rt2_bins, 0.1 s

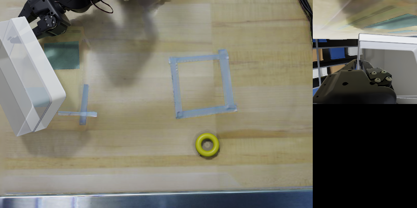R 133 -193 57, 55 -81 -22, 83 56 1, 2. Camera 351 46 702, -18 -2 -98, -2 100 -1

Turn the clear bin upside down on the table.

0 128 128 128 128 128 128 255
